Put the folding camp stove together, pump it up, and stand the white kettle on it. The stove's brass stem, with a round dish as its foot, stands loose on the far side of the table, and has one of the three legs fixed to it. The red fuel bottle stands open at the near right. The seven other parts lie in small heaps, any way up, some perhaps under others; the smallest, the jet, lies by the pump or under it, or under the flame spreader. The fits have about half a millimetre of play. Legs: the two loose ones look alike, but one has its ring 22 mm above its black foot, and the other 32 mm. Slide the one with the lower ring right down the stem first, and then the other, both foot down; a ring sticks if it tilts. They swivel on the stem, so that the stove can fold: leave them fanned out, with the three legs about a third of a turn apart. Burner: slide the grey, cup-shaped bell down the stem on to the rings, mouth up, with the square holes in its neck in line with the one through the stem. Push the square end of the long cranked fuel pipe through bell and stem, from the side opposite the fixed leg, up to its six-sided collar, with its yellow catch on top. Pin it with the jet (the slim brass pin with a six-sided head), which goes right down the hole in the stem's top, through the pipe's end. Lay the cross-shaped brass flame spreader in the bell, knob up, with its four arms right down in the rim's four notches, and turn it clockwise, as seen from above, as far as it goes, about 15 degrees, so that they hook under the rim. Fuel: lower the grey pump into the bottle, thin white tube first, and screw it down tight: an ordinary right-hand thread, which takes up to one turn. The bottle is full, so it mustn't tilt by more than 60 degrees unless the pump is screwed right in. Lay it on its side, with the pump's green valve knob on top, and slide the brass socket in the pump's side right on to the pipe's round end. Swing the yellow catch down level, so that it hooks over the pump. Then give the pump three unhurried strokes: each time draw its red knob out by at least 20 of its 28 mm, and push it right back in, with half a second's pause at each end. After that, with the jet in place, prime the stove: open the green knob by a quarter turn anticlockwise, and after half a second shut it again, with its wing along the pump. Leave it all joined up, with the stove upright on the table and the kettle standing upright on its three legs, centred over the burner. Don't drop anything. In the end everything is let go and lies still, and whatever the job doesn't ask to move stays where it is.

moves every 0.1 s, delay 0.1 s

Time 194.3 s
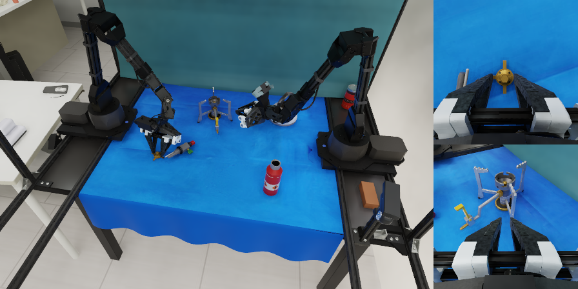C544 R520674479428532562565500576013 L443695435477587457411498545032

L499500500500500500467
L499500500500500500467
L500500500500500500481
L501499500500500500489
L500500500500500500489
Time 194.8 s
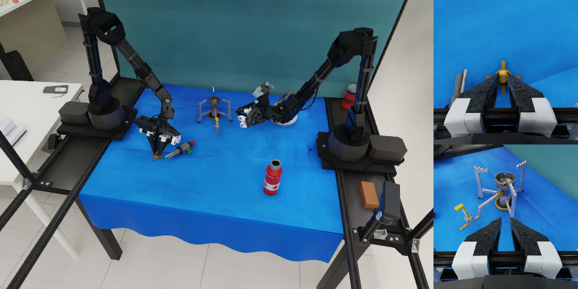C544 R520675479428532562565500576013 L443696435477587457411498545011

L501499500500500499489
L500492500
L501484500
L501472500
L501463500
L503472499
L504486499
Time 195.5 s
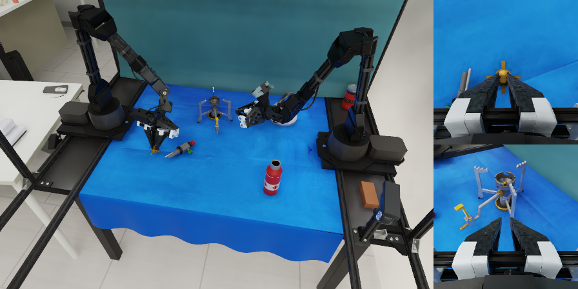C544 R520675479428532562565500576013 L442685436476587457411498545011

L505495498
L505497498
L505496498
L505497498
L504497498
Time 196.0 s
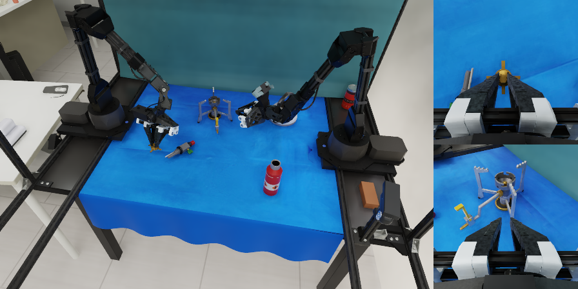C544 R520675479428532562565500576013 L442685436477587457411498545011

L503499499
L501499499
hold
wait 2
L508481509499497500490
L516462518499493501490
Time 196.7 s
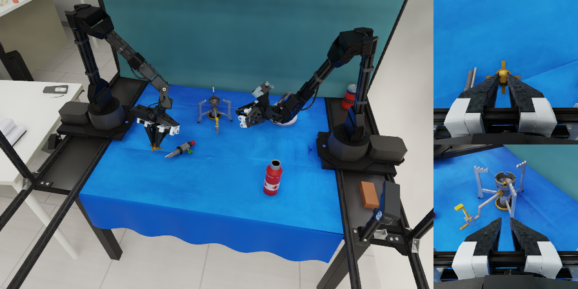C544 R520675479428532562565500576013 L443683435477587457411499545011

L527457529500486500490
L532461535500481500490
L532472535500480499490
L530479533500480499490
L521488523500485499490
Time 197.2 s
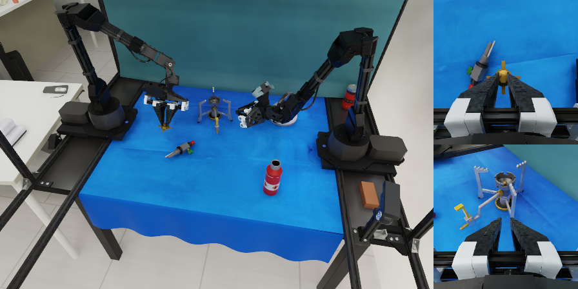C544 R520675479428532562565500576013 L455667448489587452402499520011

L521489523500485499490
L525489526499482499490
L520491522499486499490
L522494523499484500490
L525495525499482500490
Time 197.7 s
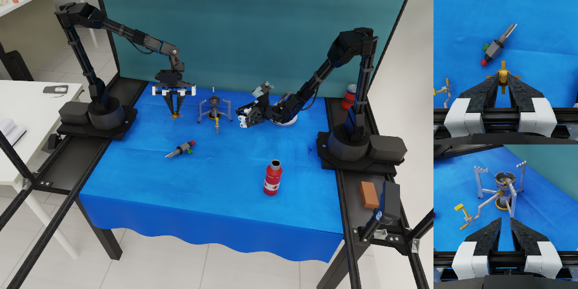C544 R520675479428532562565500576013 L463663457500587451400500499011

L530496531499478500490
L531497534500477500490
L531499534500477499490
L532500533499477499490
L531502533499477499490
